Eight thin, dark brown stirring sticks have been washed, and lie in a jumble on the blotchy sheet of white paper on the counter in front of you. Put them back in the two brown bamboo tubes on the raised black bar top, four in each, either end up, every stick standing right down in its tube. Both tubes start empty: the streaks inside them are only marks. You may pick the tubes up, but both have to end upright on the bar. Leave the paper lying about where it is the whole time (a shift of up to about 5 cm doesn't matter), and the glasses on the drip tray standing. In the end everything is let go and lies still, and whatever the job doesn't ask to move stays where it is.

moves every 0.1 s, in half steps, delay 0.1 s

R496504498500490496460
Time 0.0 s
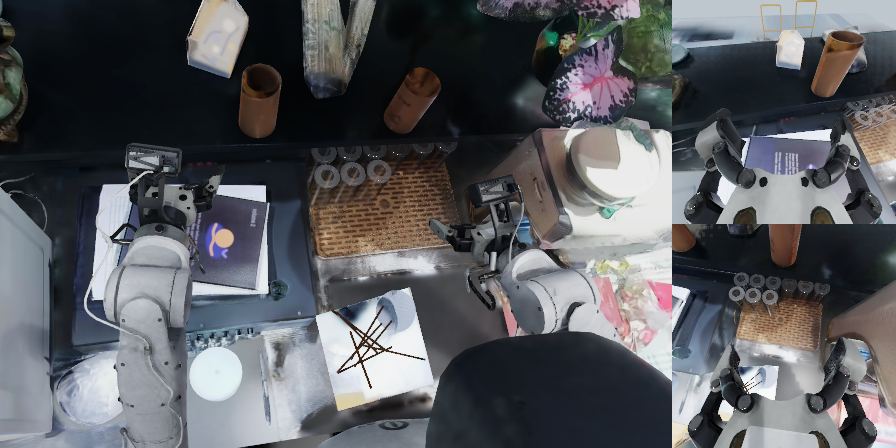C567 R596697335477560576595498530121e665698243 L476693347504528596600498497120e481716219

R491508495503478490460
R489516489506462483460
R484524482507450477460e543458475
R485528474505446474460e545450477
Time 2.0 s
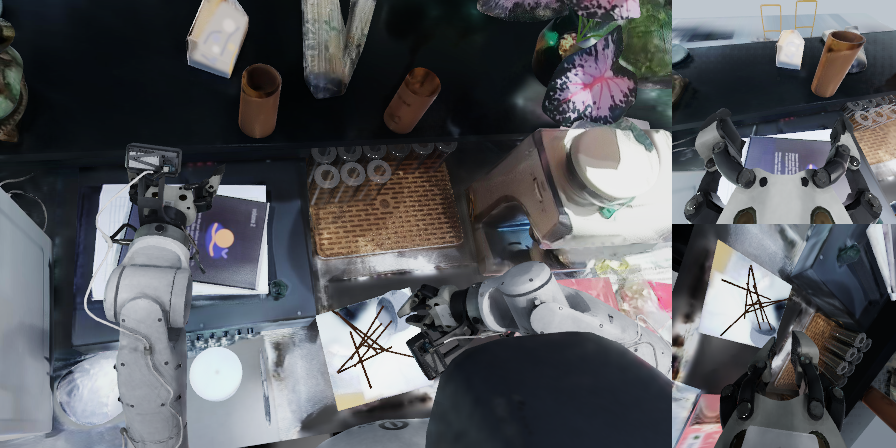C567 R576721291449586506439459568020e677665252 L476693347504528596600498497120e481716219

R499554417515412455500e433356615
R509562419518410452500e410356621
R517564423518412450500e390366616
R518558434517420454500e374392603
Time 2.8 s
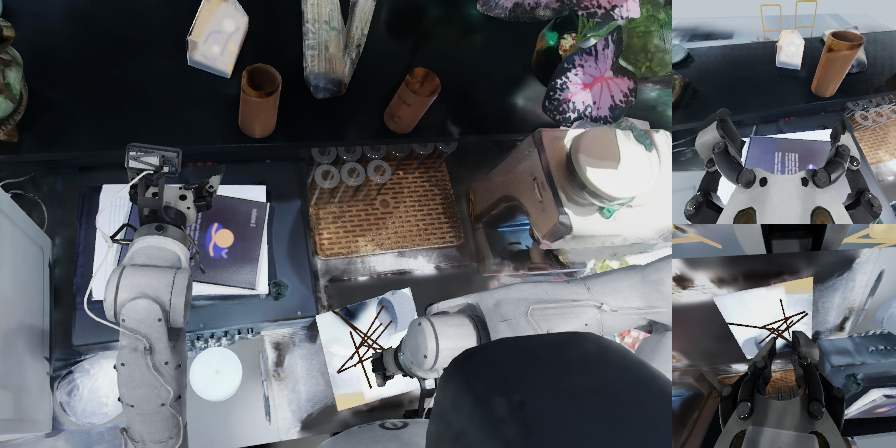C567 R571738266494599491402493482020e642636286 L476693347504528596600498497120e481716219

R498518482505474489500
R499510490503484492500
R499506494500492496500e456466501
R498504498e468468496
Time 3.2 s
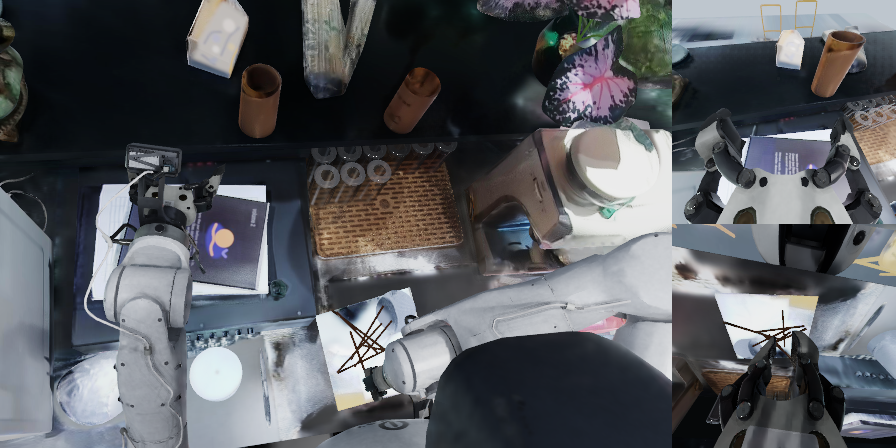C567 R570741263500600492405497470020e630632289 L476693347504528596600498497120e481716219

R506500505
hold
hold
hold
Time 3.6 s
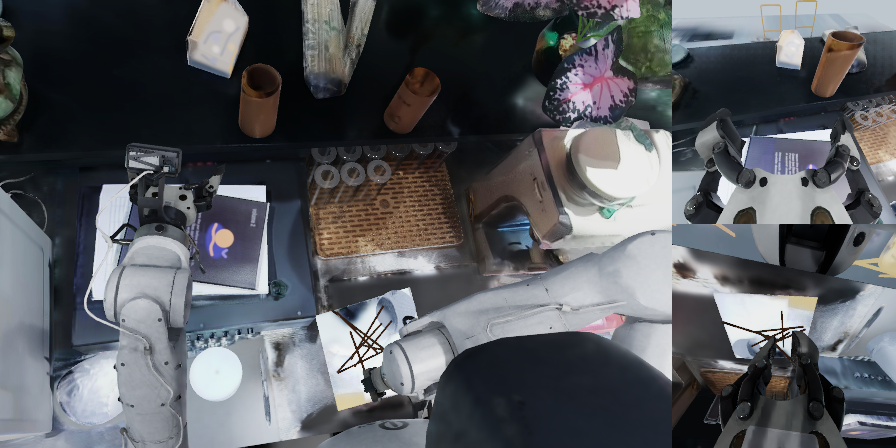C567 R571741263501600493405499469020e627627288 L476693347504528596600498497120e481716219

hold
R504500517504490502500
R509500531506480503500
R516498552511468505500e489440477
R518496570515458510500e485424468
R524494569517458506500
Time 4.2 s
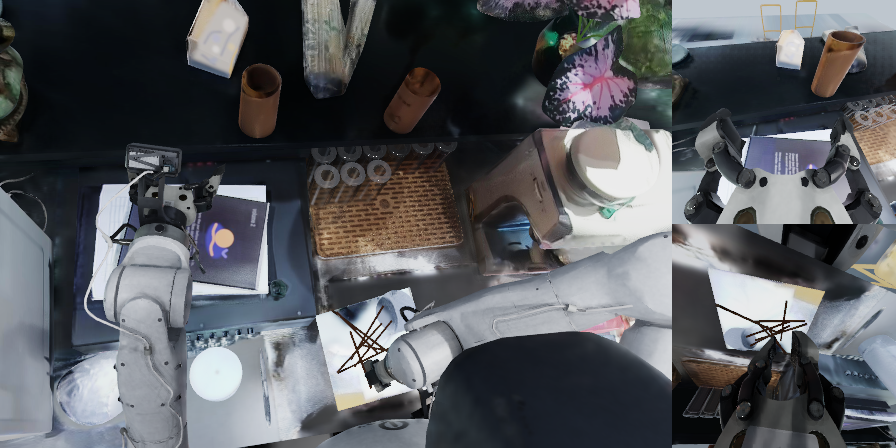C567 R572740272496600499415496448020e627621285 L476693347504528596600498497120e481716219

R520494555514464504500
R512496534510474503500
R511498525508482503500
R507498513504488502500
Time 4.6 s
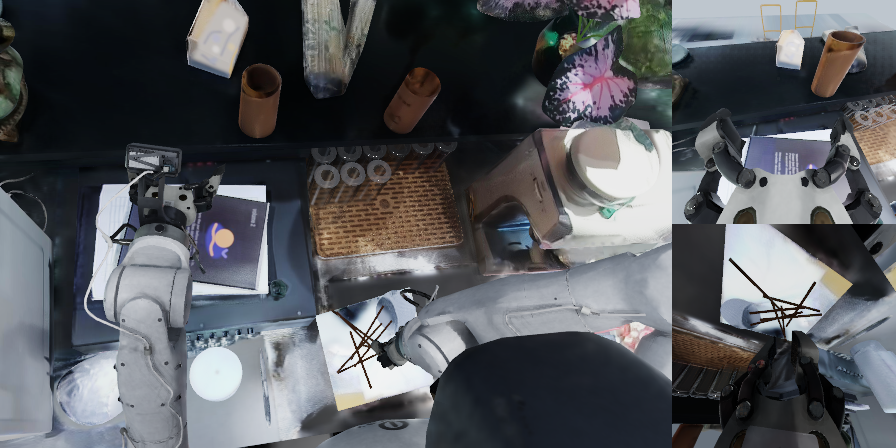C567 R574740281492599506428498431020e626614282 L476693347504528596600498497120e481716219

R505498509502494500500
hold
hold
hold
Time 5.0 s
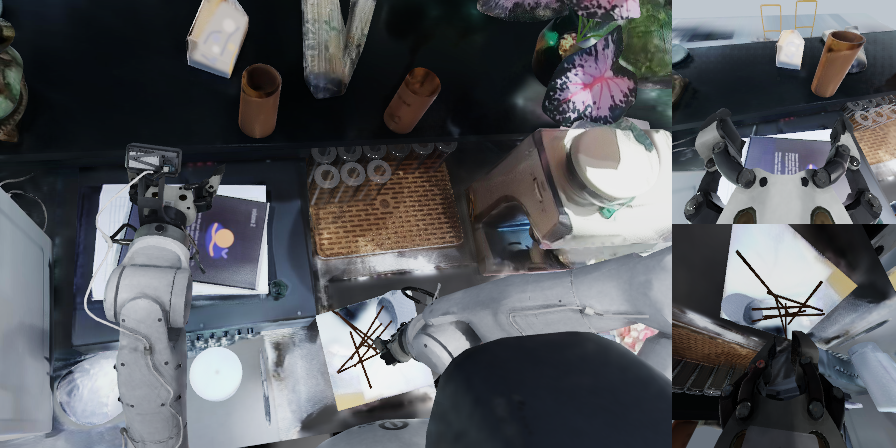C567 R575739282492599507429499429020e626614281 L476693347504528596600498497120e481716219

hold
R498530500
R496560500
R499560494
R501560494
R500568498
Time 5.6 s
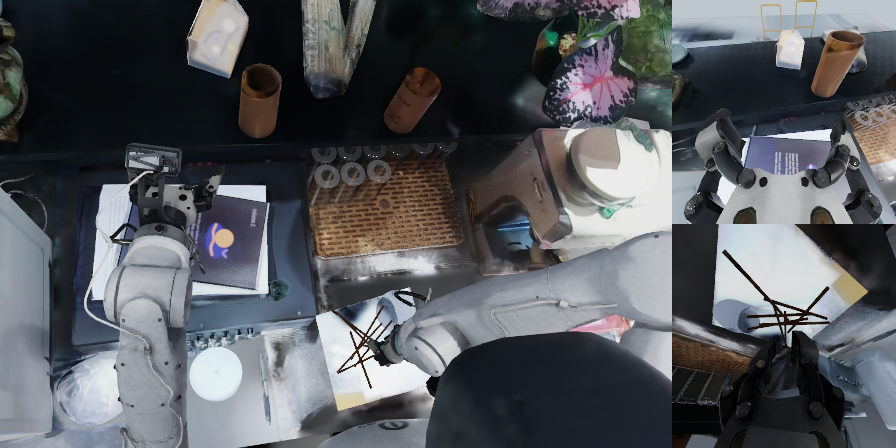C567 R574750282491599507429499429020e622622286 L476693347504528596600498497120e481716219

R503560494
R501542494
R500532498
R500524498
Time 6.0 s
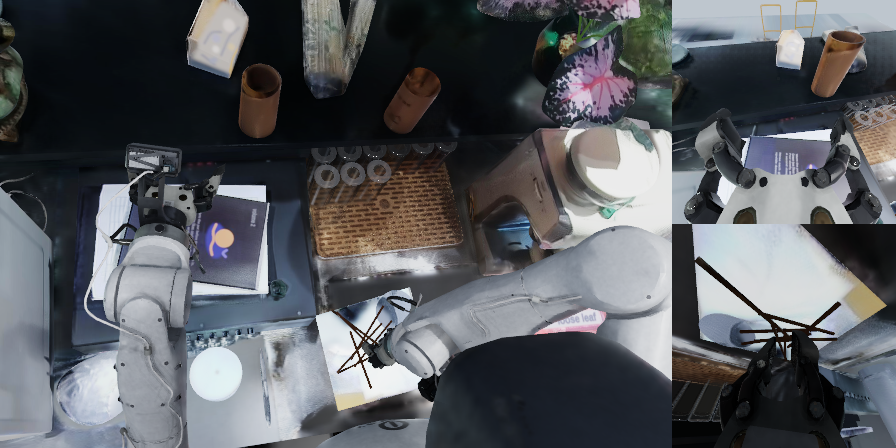C567 R574759282491599507429499429020e619629290 L476693347504528596600498497120e481716219

R500516496
R500508498498500500480
R500504500498500500480
R500502500500500500490
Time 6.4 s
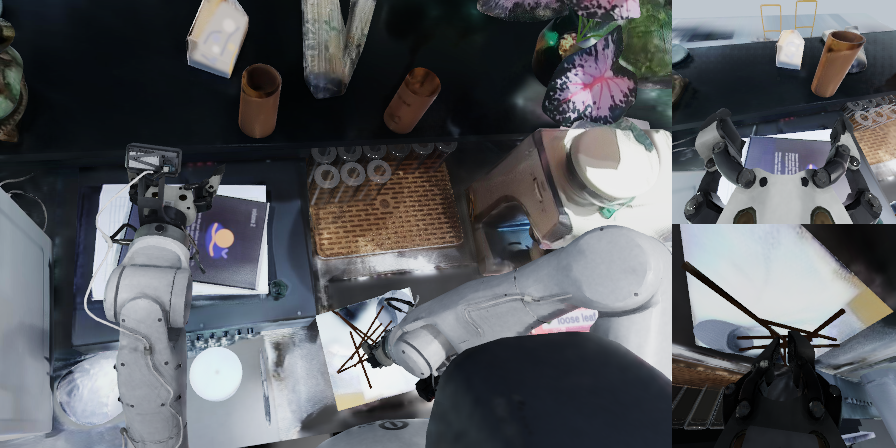C567 R574761282492599506429498429003e618631291 L476693347504528596600498497120e481716219

hold
hold
hold
R500488498
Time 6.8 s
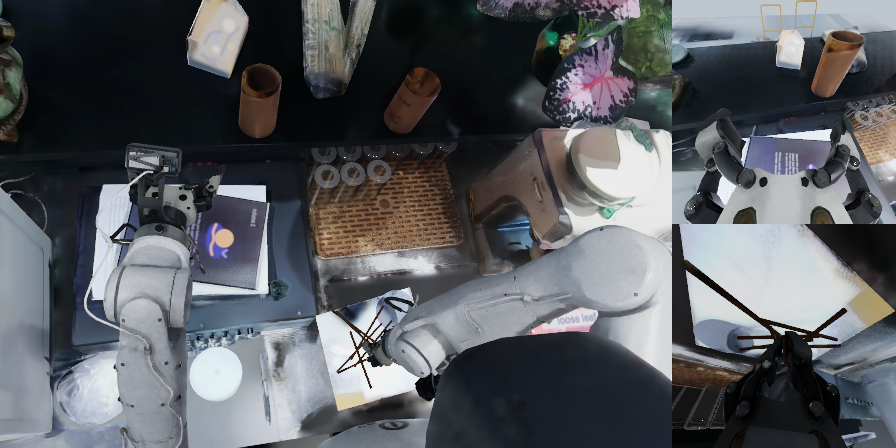C567 R574761282492599506429499429003e619630290 L476693347504528596600498497120e481716219

R500476498
R500446502
R498426502
R495402506
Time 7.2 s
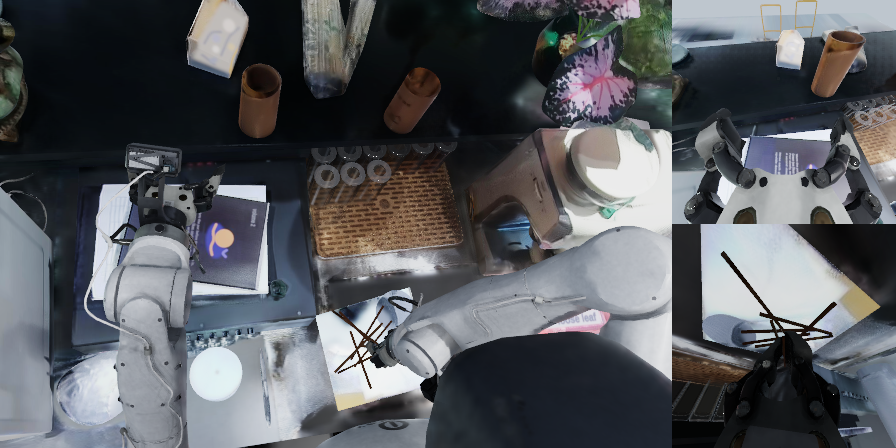C567 R575753281492600505429499429003e621624287 L476693347504528596600498497120e481716219

R495390506
R495428508
R495474508
hold
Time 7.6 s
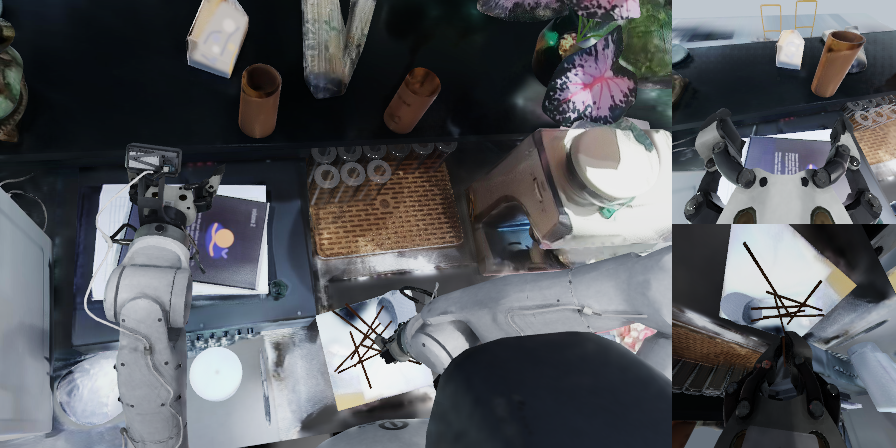C567 R575739282492599506430499429003e626613281 L476693347504528596600498497120e481716219

hold
hold
R500488504500514502498
R499480508500530502498
R496466518500548500498
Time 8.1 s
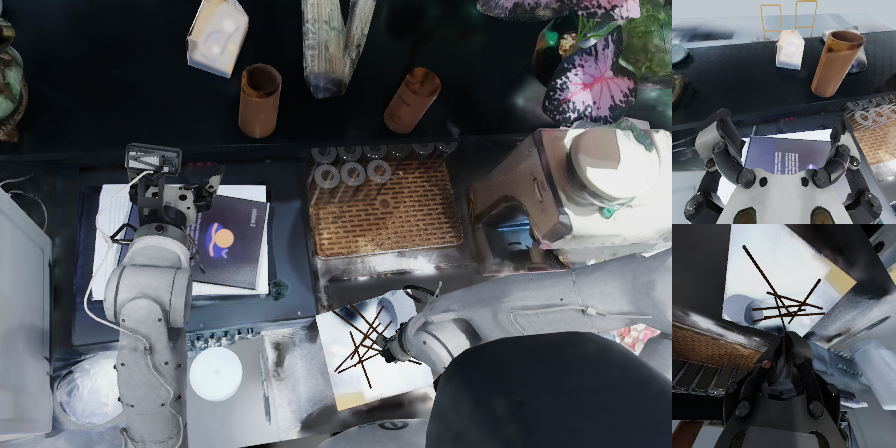C567 R575738282492599506424498435003e628613280 L476693347504528596600498497120e481716219

R496454522498560500498
R495448530500566502498
R494446532500566502498e517476478
R494444534500566502498e499462472
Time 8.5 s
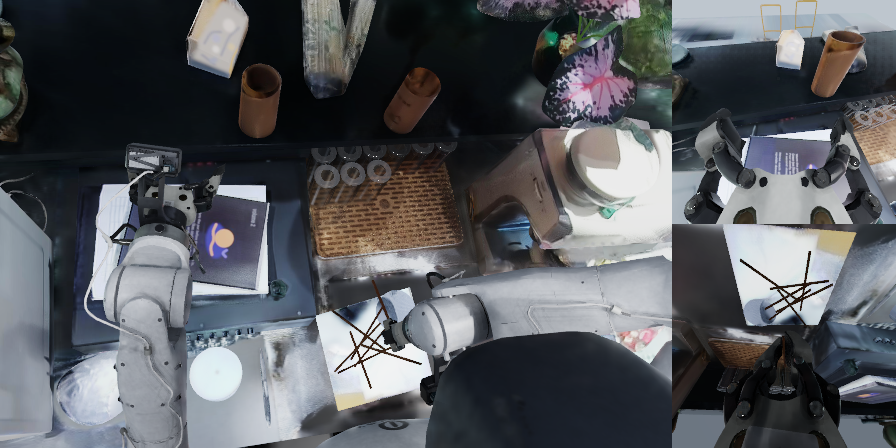C567 R576728285496600506402498480003e635612278 L476693347504528596600498497120e481716219

R499442542502566498498
R499442542498566500498
R497442544498564502498
R499440548498564502498e463438452
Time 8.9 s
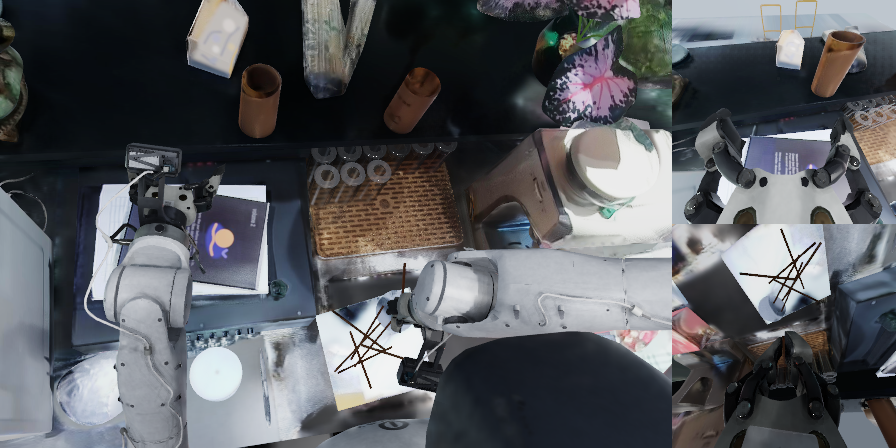C567 R576717292499600504404498528003e633604272 L476693347504528596600498497120e481716219

R502438551496566502498e452432446
R505434559498566502498
R507436559498566502498
R505436559498566504498
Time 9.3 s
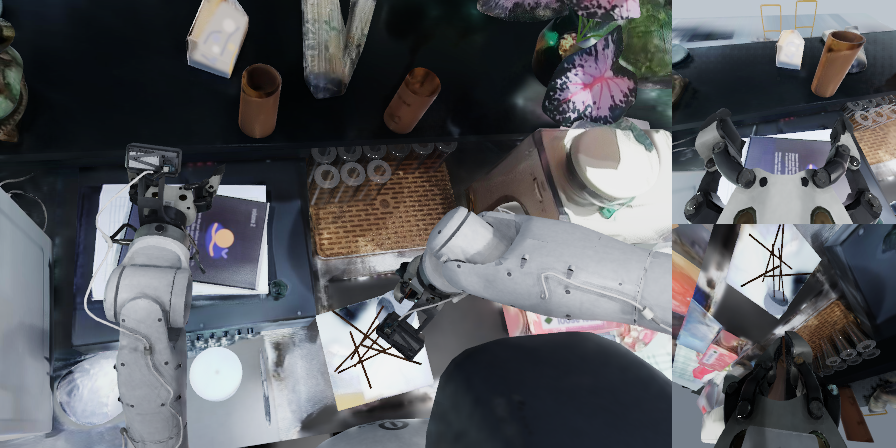C567 R576706299498600499424499565003e627595264 L476693347504528596600498497120e481716219

R505434563497566506498
R507434567497566508498
R508434569497564510498
R508434571499564512498
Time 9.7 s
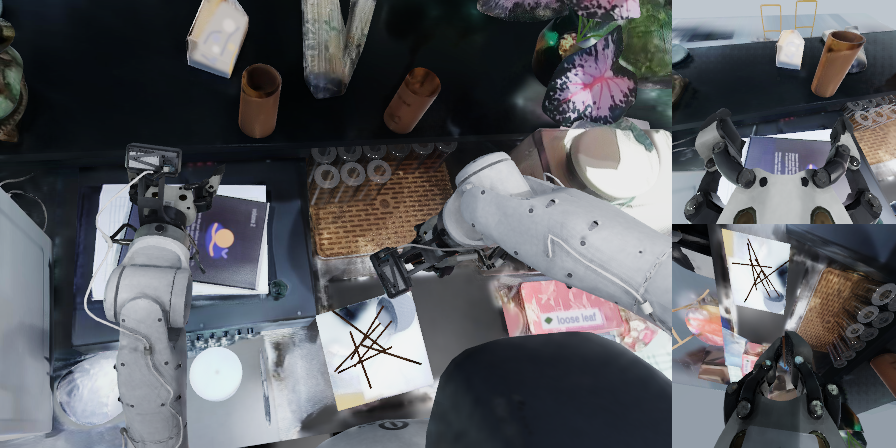C567 R575694309491600497463500593003e618589257 L476693347504528596600498497120e481716219

R510434574501564512498
R511434578503562512498e491498495
R509436580504562515498e511502505
R503438577504560521498
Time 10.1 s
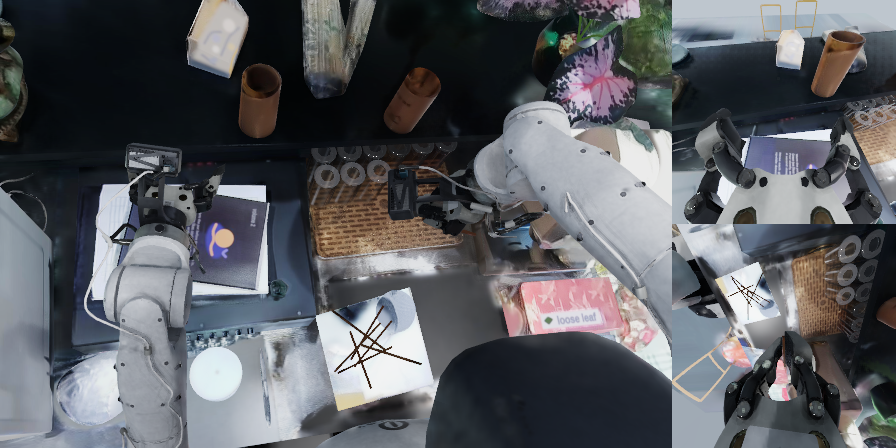C567 R575679325478598504515499599003e612588254 L476693347504528596600498497120e481716219

R505440579506558521498
R509442585510556521498e537506512
R509444585512554521498e549508514
R499446584513552526498
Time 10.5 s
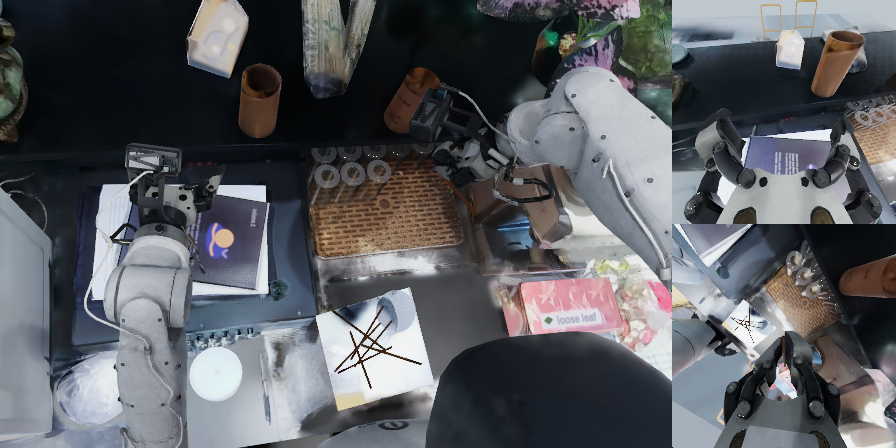C567 R576667342468592522555499584003e614588256 L476693347504528596600498497120e481716219

R498448586518550522498
R504454591522546523498
R504456593524544521498e515508512
R506464593528540519498e516512518
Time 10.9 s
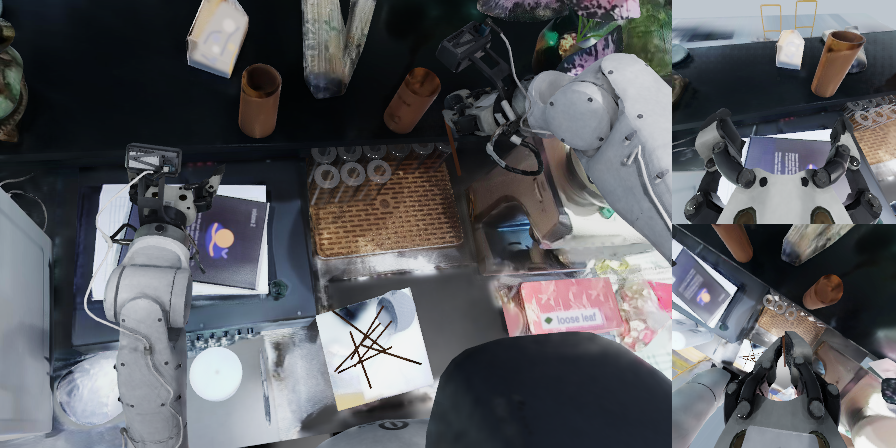C567 R577657362467582547581499559003e617590258 L476693347504528596600498497120e481716219

R499466595532536522498
R501476597532532520498
R501482599534528518498
R500492587533520514498
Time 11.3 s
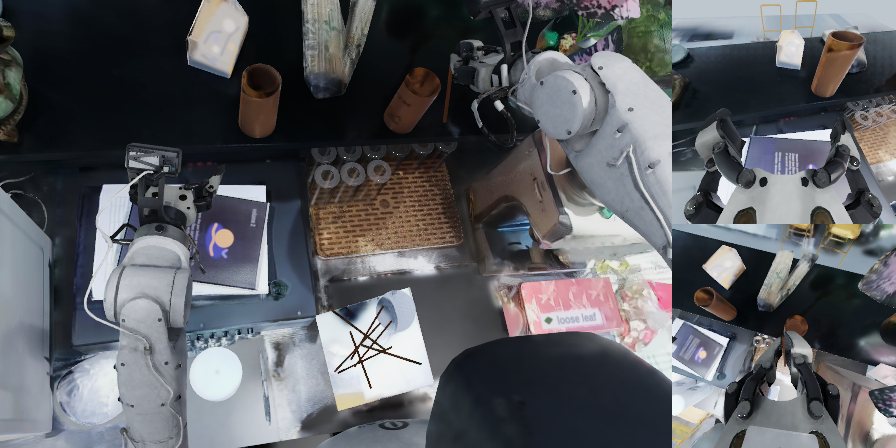C567 R577650380470564571592500540003e618592261 L476693347504528596600498497120e481716219

R502502575531514512498e509532541
R502506557523510509498e516530536
R500510540515504508498
R495504524510500503498
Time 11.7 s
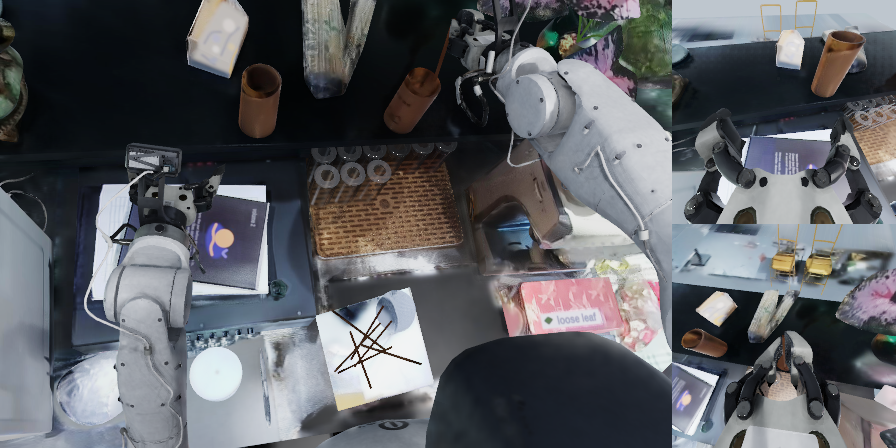C567 R577649395473544585595500530003e618597269 L476693347504528596600498497120e481716219

R498504514506500503498
R499502508
hold
hold
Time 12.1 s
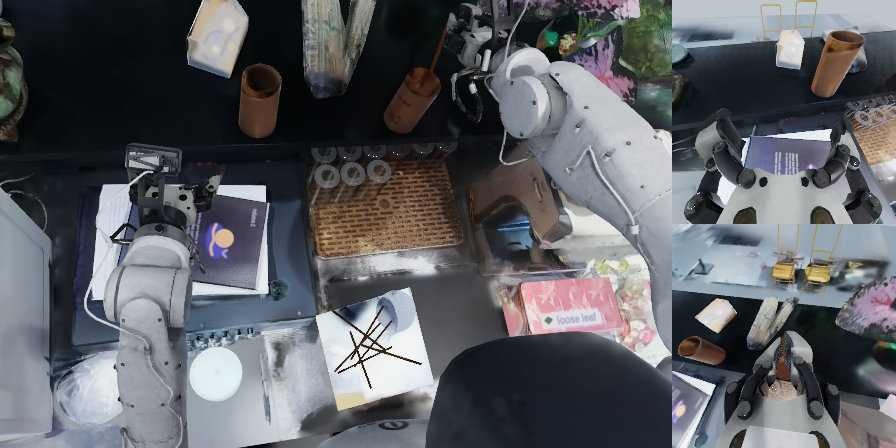C567 R577650397473542587595500530003e618599271 L476693347504528596600498497120e481716219

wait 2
R502518500
R504534502
R504562496
R505574492
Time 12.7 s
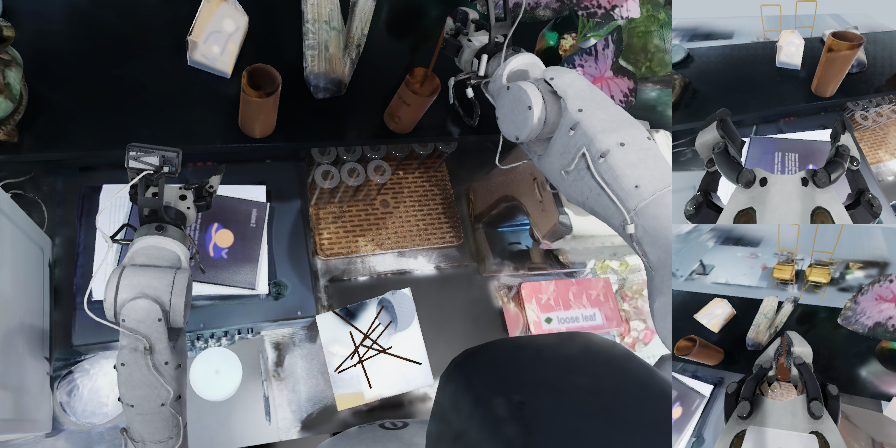C567 R577655397472541587595501530003e619601272 L476693347504528596600498497120e481716219

R505582489
R505582489
R505572491e520526520
R505564491e522526519
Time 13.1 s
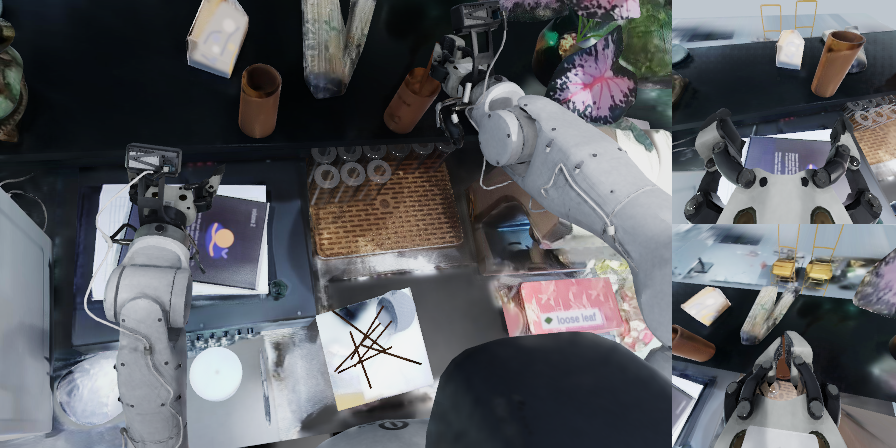C567 R578670395473541587595499530003e619604275 L476693347504528596600498497120e481716219

R501544492
R499536494
R500520498
R502514498
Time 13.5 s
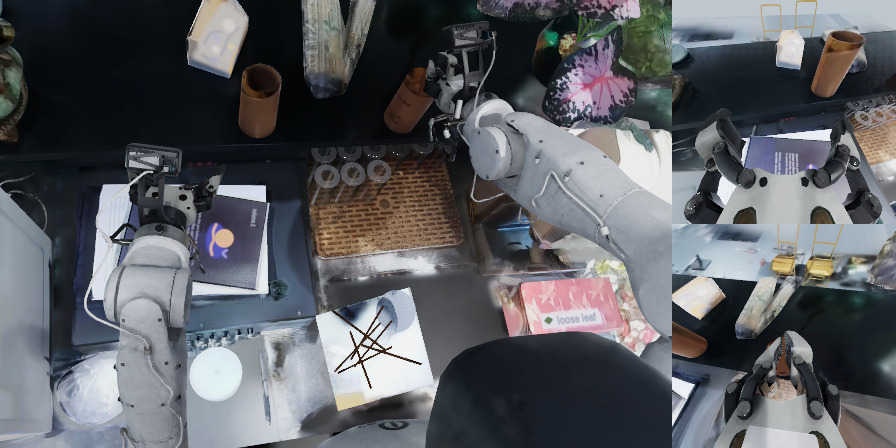C567 R578676395472542587595501530003e621607278 L476693347504528596600498497120e481716219

R502506498500502498518
R502506498500502498517
R498504498500500500513
hold
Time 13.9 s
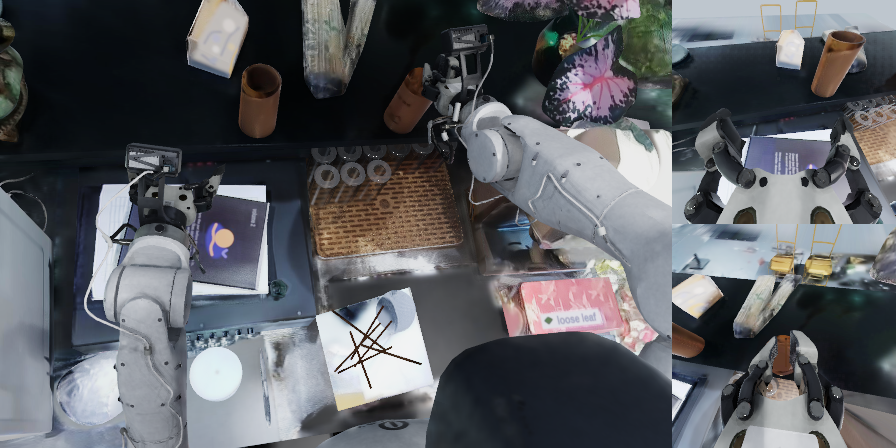C567 R578677394473541587595500530018e621608278 L476693347504528596600498497120e481716219

hold
hold
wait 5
R503492490494492497500
R506484479491482495500
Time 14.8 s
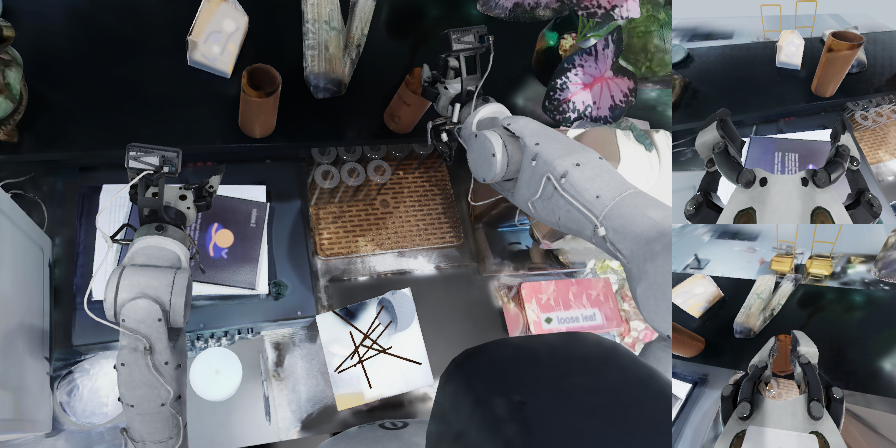C567 R578678393471544585595500532018e623606277 L476693347504528596600498497120e481716219

R517472460485470492500
R521474438479460490500
R522478426479458486500
R521486420480456482500
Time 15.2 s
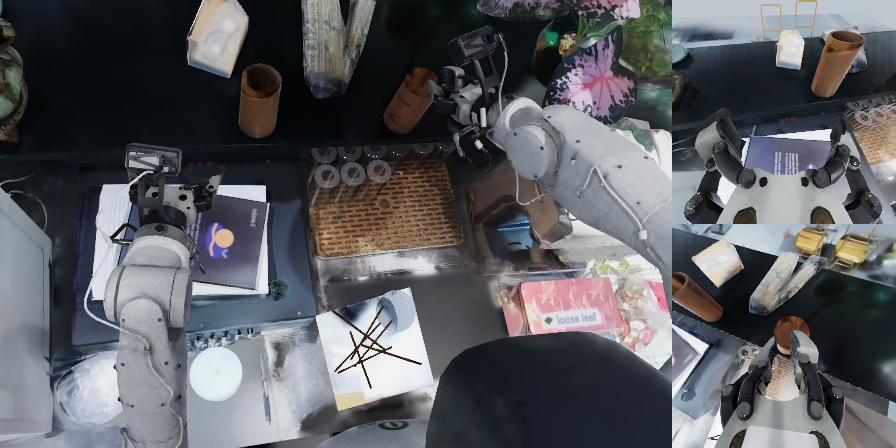C567 R579675382455556570584500554018e628603272 L476693347504528596600498497120e481716219

R512500411480454480500e550492471
R510504409482456480500e549496475
R495510401484454480500
R492518396486452478500
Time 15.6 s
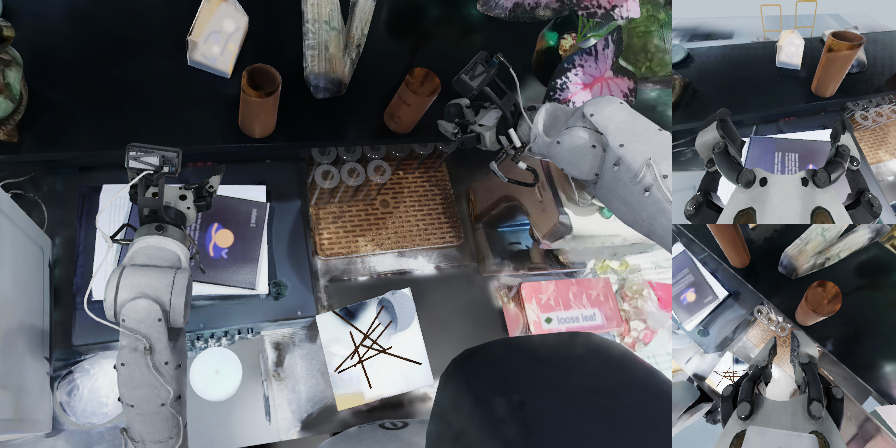C567 R582677360445574539558499582018e636600266 L476693347504528596600498497120e481716219

R486528390487452474500
R483534385489452473500e522498484
R471540382491450471500e525502489
R465544381493452475500
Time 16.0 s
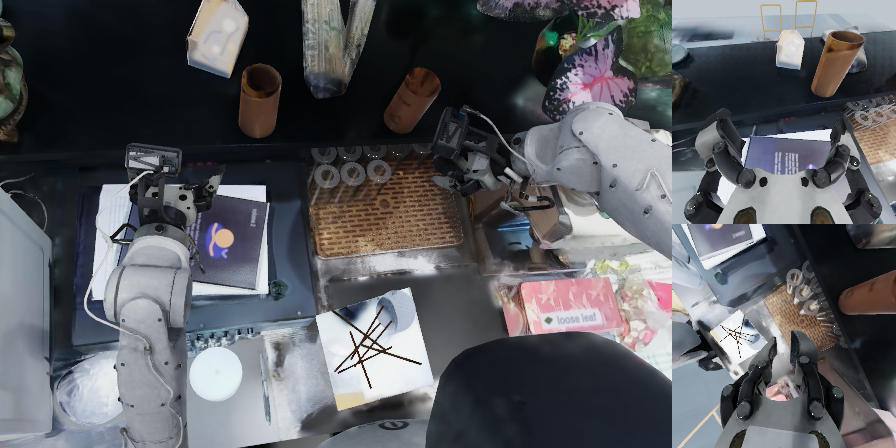C567 R580684340451586516530499595018e637598263 L476693347504528596600498497120e481716219

R461550381495452473500
R463554383499452472500
R458558387501452472500e489502511
R456564388503454474500e484508518
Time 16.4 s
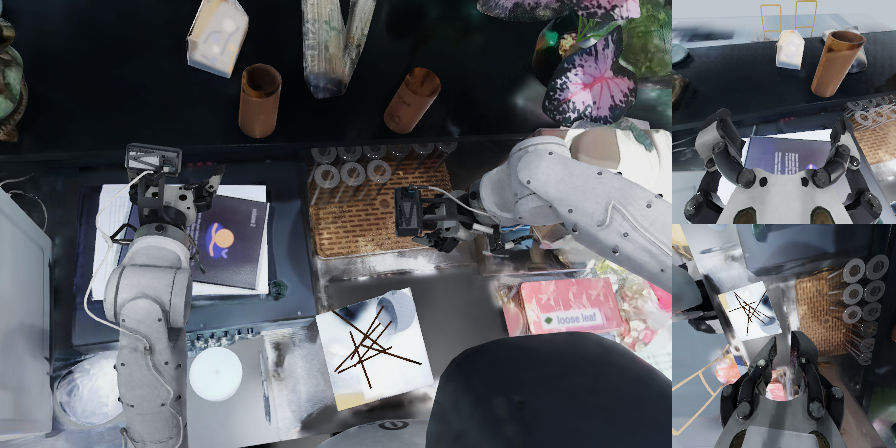C567 R572696314470595499492498600018e634597263 L476693347504528596600498497120e481716219

R454570390503456476500
R456574392505456474500
R459582397507456475500e430510532
R461586399509456477500e423520540
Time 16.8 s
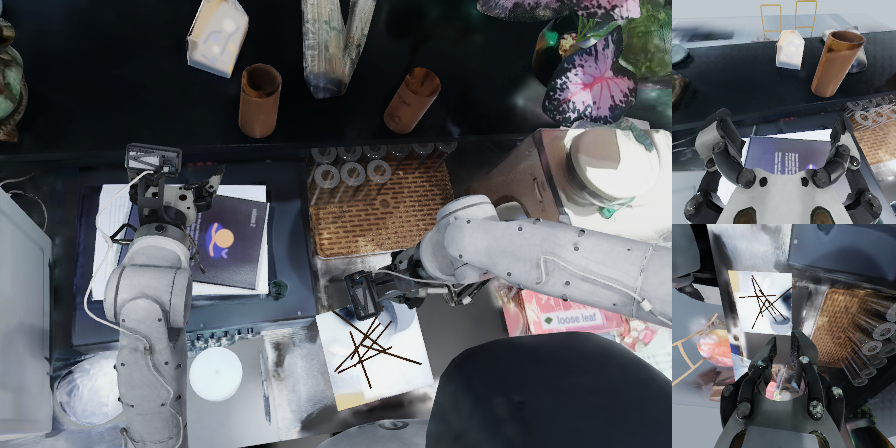C567 R564711294487599497463498593018e623598268 L476693347504528596600498497120e481716219

R465594403508456479500
R468600410510458479500
R480596427510464481500
R489586440508468485500e414554533
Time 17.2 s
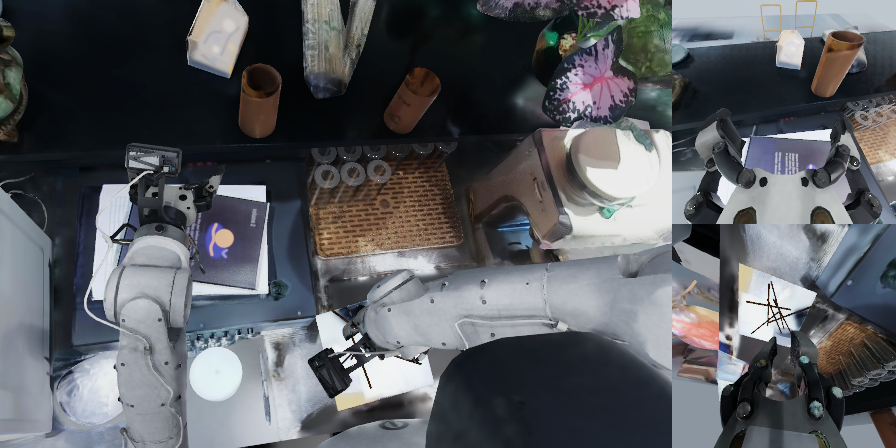C567 R558730277501600504439498579018e606604274 L476693347504528596600498497120e481716219

R496566461507476489500e445552528
R499552470503484492500
R500532484502490496500
R501520494502494498500
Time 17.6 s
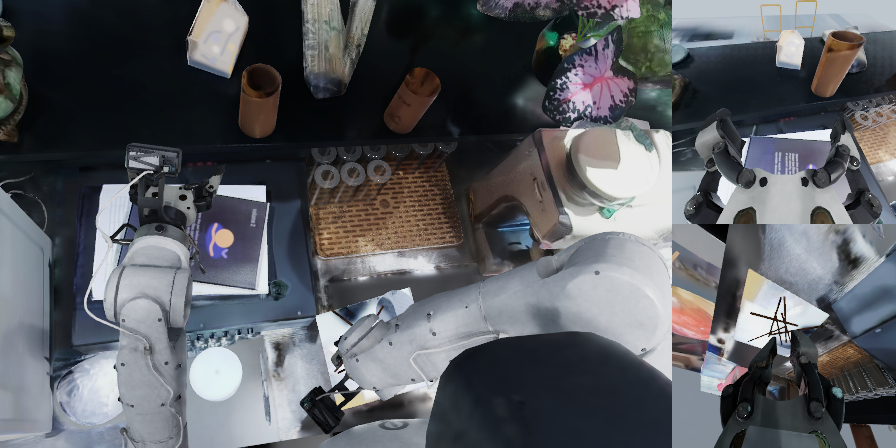C567 R557740271506600508429499570018e596611278 L476693347504528596600498497120e481716219

R502508500
Re505510509
Re507508509
hold
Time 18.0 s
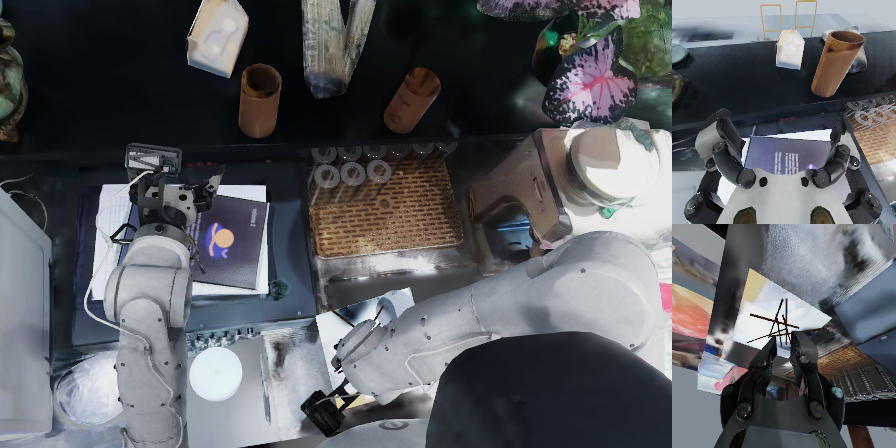C567 R558742271507599508428499570018e594613279 L476693347504528596600498497120e481716219

hold
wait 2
R494530499
R492560499
R496558496496502500500
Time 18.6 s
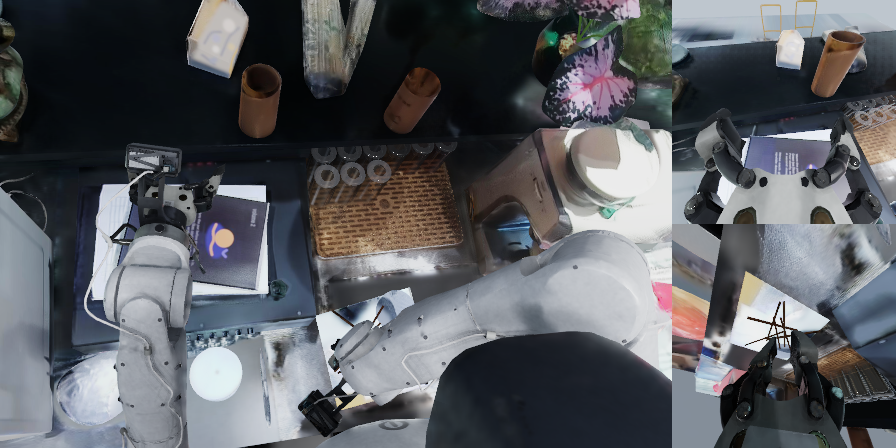C567 R556747272506599509428498569018e593618281 L476693347504528596600498497120e481716219

R498558496e500568534
R498568500e504582537
R501560492
R503542494
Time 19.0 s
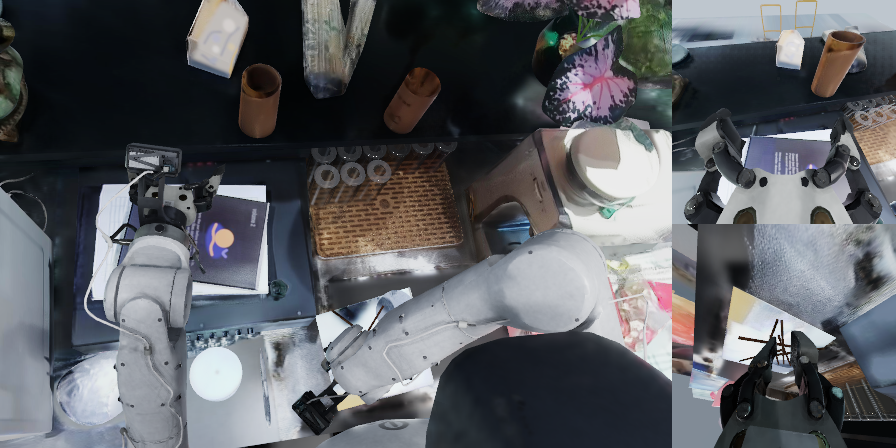C567 R556757271506600508429499570018e592628286 L476693347504528596600498497120e481716219

R500532500
R500524500e511536513
R500516500e519532514
R500508496498502500481
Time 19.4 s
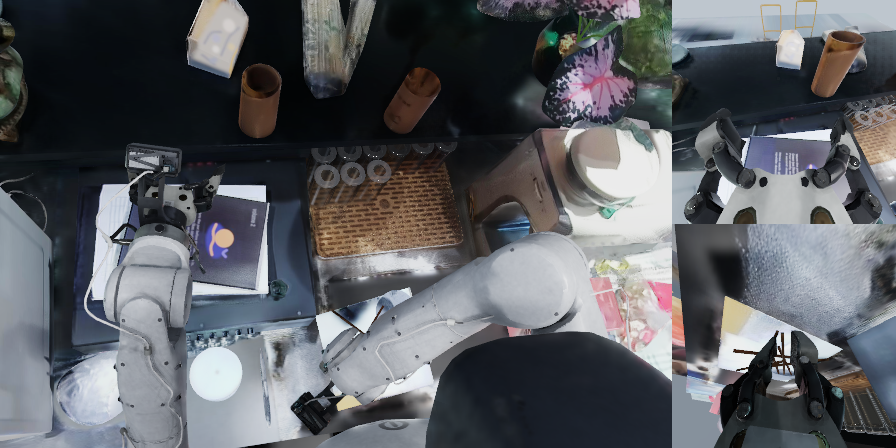C567 R556763272506599508428499570018e591635288 L476693347504528596600498497120e481716219

R500502498500500500481
R500500500500500500491
hold
hold
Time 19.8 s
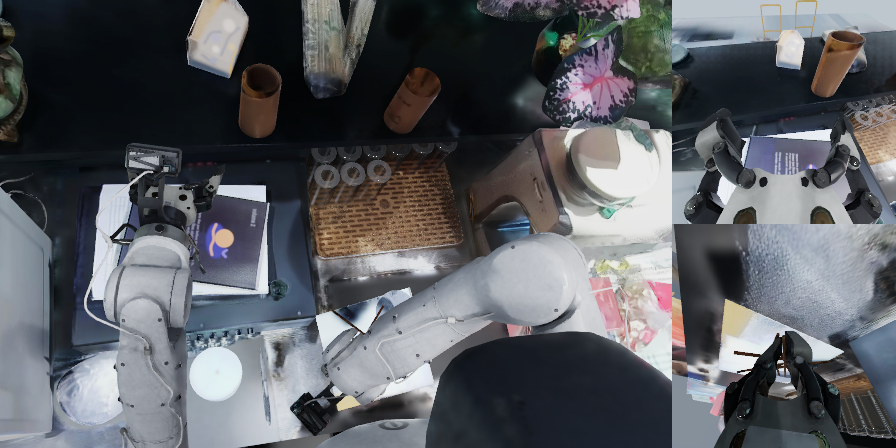C567 R556763271506600507429499570003e592636289 L476693347504528596600498497120e481716219

hold
R500488500
R500476500
R500448502
R500426502
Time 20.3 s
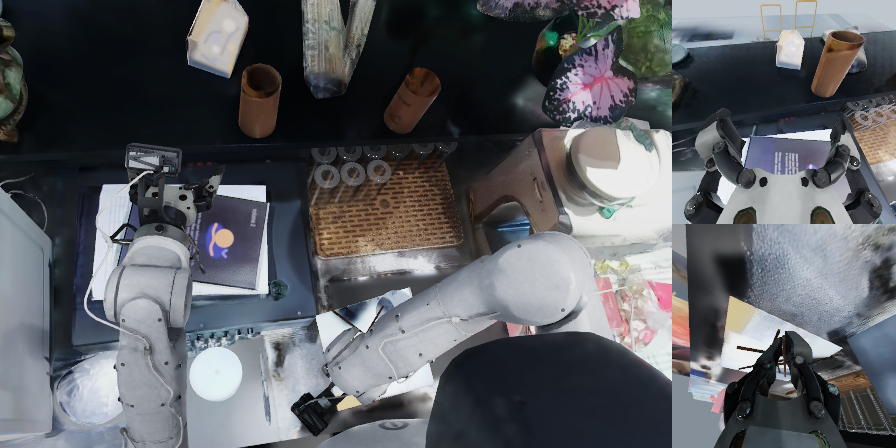C567 R556759271507600507429500570003e595632288 L476693347504528596600498497120e481716219

R498404504e551442494
R498392504e560440489
R494432503
R495476506
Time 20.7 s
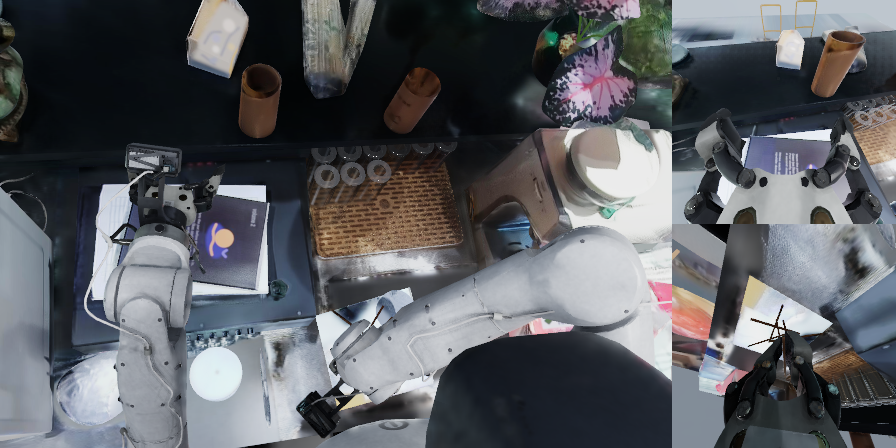C567 R556741271506600507429499570003e603623287 L476693347504528596600498497120e481716219

hold
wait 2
R501478510503510508497
R502456518504518517497
R503422541507530529497
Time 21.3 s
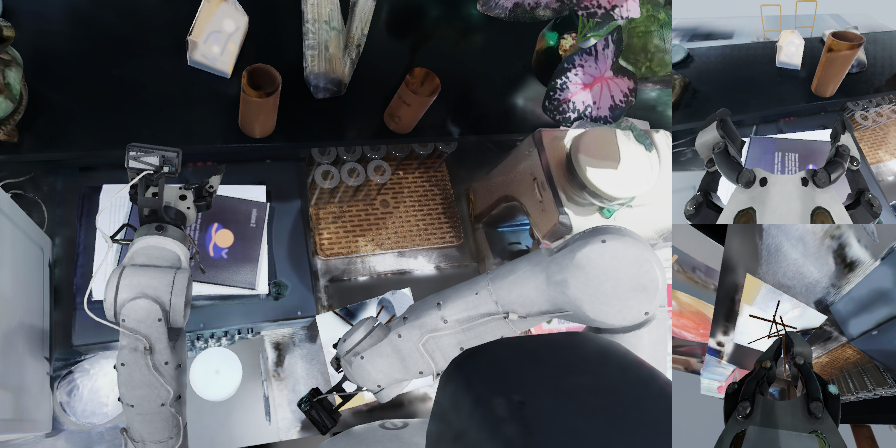C567 R556737273501600509433495574003e611619285 L476693347504528596600498497120e481716219

R506398557508538535497
R508388571510540537497e651476461
R508388573510540537497e646496454
R509394578510538537497
